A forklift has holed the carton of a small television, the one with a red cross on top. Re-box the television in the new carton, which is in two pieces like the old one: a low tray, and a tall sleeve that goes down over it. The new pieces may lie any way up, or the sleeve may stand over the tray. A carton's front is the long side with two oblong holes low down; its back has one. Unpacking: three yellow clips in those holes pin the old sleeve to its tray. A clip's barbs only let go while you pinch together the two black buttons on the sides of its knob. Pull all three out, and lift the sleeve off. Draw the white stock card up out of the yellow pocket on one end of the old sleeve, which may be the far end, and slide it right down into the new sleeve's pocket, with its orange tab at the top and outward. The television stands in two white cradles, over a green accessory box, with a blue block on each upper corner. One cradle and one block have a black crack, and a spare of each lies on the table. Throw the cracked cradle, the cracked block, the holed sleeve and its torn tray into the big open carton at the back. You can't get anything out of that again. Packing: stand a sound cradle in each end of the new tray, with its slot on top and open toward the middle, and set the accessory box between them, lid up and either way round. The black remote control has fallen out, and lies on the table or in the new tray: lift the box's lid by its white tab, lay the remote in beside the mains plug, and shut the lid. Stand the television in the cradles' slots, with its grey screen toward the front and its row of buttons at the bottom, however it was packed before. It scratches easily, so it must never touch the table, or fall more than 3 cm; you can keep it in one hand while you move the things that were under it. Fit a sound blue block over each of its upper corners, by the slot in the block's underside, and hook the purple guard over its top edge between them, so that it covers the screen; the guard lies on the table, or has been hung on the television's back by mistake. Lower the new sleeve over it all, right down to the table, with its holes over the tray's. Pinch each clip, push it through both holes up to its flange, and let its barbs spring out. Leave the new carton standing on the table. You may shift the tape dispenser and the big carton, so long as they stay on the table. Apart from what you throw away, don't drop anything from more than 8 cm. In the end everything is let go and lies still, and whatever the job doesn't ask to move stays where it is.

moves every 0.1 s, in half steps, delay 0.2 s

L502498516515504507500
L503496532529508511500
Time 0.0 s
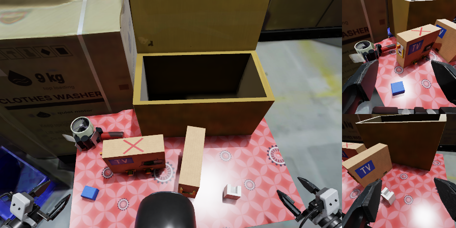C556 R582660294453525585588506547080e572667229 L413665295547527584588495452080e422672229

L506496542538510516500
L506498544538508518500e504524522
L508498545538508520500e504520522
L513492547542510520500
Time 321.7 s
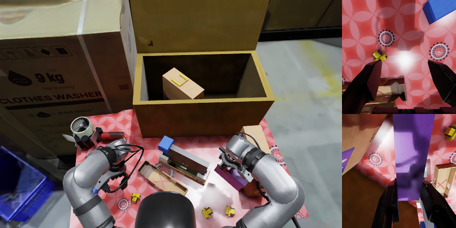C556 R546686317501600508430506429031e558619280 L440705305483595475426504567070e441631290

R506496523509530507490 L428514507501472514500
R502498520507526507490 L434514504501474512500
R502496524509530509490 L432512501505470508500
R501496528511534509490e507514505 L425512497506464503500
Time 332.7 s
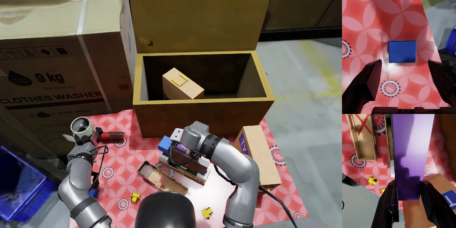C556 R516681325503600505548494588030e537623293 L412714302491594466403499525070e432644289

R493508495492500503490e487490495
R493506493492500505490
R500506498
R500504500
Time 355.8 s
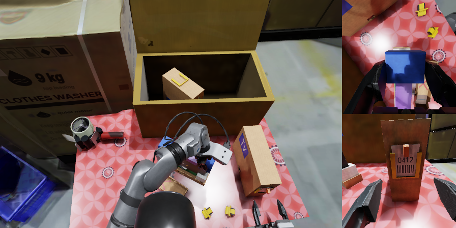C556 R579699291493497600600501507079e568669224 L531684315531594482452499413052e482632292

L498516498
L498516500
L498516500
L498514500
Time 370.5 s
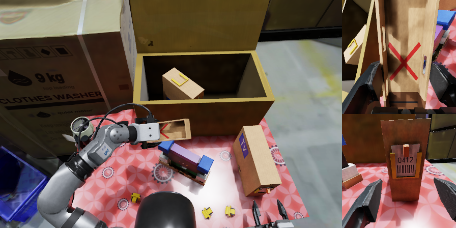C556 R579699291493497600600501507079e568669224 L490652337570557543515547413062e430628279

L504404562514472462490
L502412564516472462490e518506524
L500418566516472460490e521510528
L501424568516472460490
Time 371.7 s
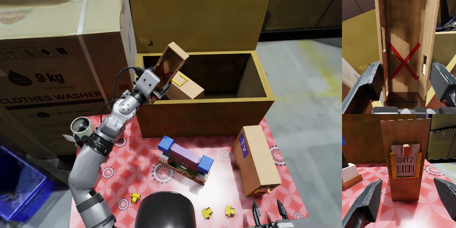C556 R579699291493497600600501507079e568669224 L493621372558504581575536445062e443631292

L495482535510484475490
L490482525508488481490
L490484519506488483490
L494486517505490485490
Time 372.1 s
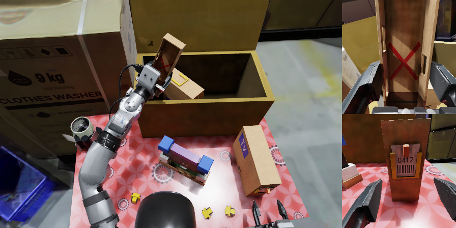C556 R579699291493497600600501507079e568669224 L493619378550494586584529453062e448634295

L496490517505490485490
L493488515505492487490
L491490515505492487490
L493490515505492487490e515516509
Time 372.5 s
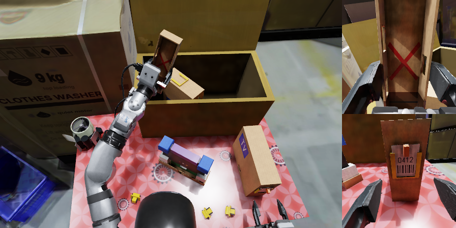C556 R579699291493497600600501507079e568669224 L492618381545489589588523459062e451636297

L493490513505492487490
L493486507505494493490
L492486503506496497490
L496492500
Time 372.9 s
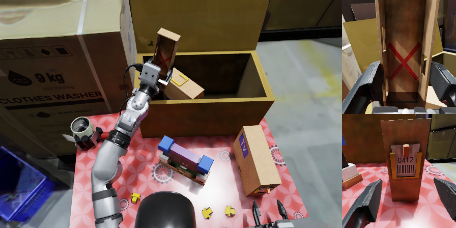C556 R579699291493497600600501507079e568669224 L492618384540485590591517462062e454638298

L500492498
L500492498
L500492498
L500492498
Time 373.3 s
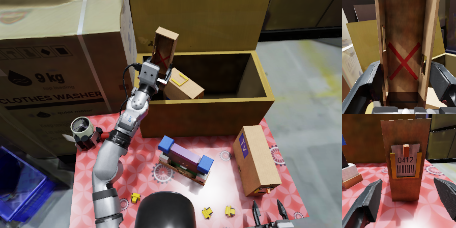C556 R579699291493497600600501507079e568669224 L491618384539483591592517463062e454638298

L500492498
L500492498
L500494498
L502494498
L502494498
L500494498
L500494498
L500494498
L500494498
L500494498
L500494498
L500494498
L500494498
L498496498
L498496498
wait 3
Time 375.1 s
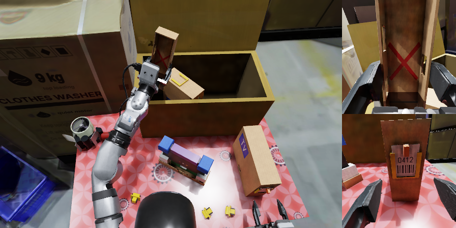C556 R579699291493497600600501507079e568669224 L491617384539482590592517464062e454638298

L500498500500500500519
L500498500500500500519
L500498500500500500515
hold
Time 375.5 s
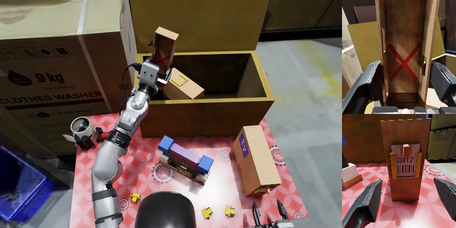C556 R579699291493497600600501507079e568669224 L491617384539482590592517464070e454638298

hold
hold
hold
hold
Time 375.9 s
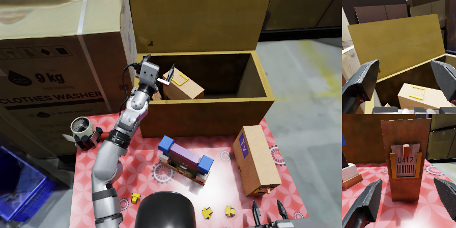C556 R579699291493497600600501507079e568669224 L491617384539482590592517464079e454638298

hold
hold
hold
R500500504
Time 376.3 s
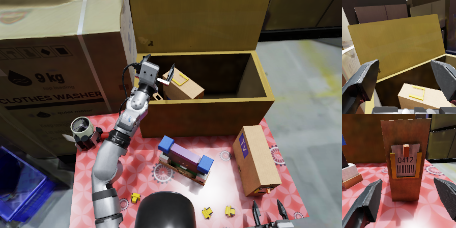C556 R579699291493497600600501507079e568669224 L491617384539482590592517464079e454638298

R501498508502498500500
R500498516
R500498522
R499500526
R495502531
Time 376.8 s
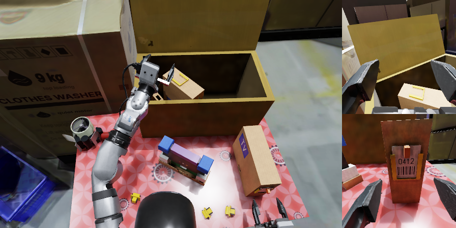C556 R579699292492496600600500508079e568669225 L491617384539482590592517464079e454638298

R492502541
R492500545
R492500537
R493502531
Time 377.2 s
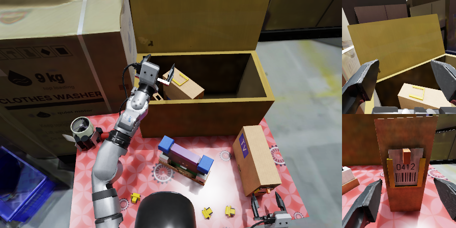C556 R579699298492496600600500508079e570670228 L491617384539482590592517464079e454638298

R495502527
R494500525
R496500520
R496498520
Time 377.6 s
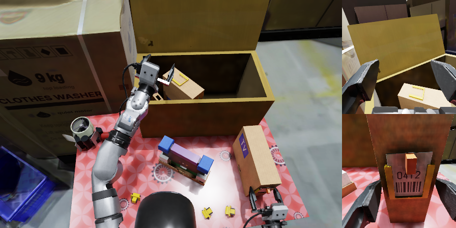C556 R578699303492497600600501508079e571671231 L491617384539482590592517464079e454638298

R496498518
R496498518
R496498518
R495498515500498498460
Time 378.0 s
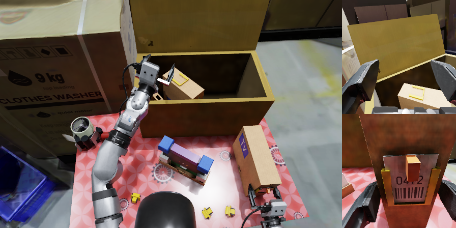C556 R578699306492497600600501508079e571671232 L491617384539482590592517464079e454638298

R497498508500498498460
R496498504500498500460
R496498504500498500460
R496498504500498500460
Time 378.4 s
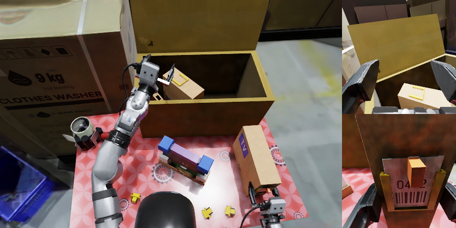C556 R578699307492497600600500508072e571671233 L491617384539482590592517464079e454638298

R498498504
R498498504
R498498504
R498498504
R498498504
R498498504
R498498504
R498500504
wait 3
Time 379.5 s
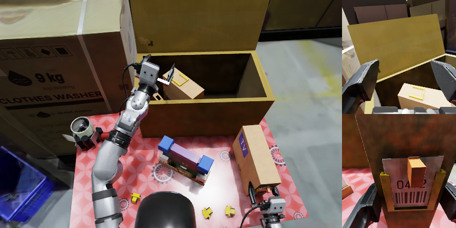C556 R578699308492497600600500508072e572671233 L491617384539482590592517464079e453638298

hold
R500482500 L473504489494502503500
R500464500 L446508477488504503500
R498450500 L428510467482506504500
R500458504506502501490 L467512473486508501500
R502456504510500503490 L471520475488512503500
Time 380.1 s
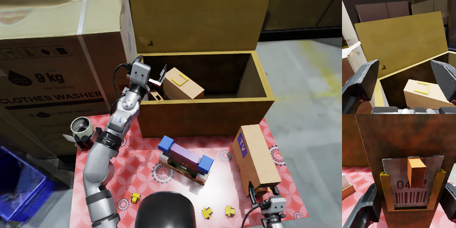C556 R577697307490500599599500510072e573668233 L483617382539486591592518464079e447637296

R502452500511498505490 L461522470490514505500
R502458498510498503490 L458518478492510503500
R498462496515492507490 L477538474493516507500
R497466492517488510490 L487554467495522511500
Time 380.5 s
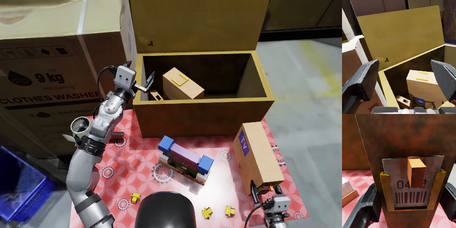C556 R577692307489499599599501511072e574663232 L474619377543493590589518459079e438637291

R499464488519484514490 L486566457500526516500
R499462486520484516490 L499568452502530518500
R503470488515490511490 L509546465501524514500
R499468490515490513490 L510544463501522512500
